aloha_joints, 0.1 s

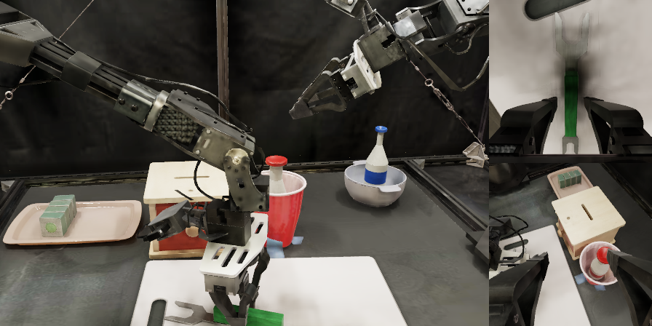R joints -2 -26 38 -38 28 48, 72 -85 259, 32 78 -54, 92 -38 -1, 62. L joints -9 27 1 1 62 -168, -73 13 26, 0 0 -100, 92 -38 0, 34. Camera -585 74 441, 92 -11 -37, -12 -99 0
[-0.164, 0.480, 0.011, 0.013, 1.087, -2.925, 0.54, -0.038, -0.461, 0.668, -0.671, 0.485, 0.840, 1.00]

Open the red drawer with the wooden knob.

[-0.164, 0.435, -0.015, 0.012, 1.157, -2.906, 0.54, -0.038, -0.461, 0.668, -0.671, 0.485, 0.840, 1.00]
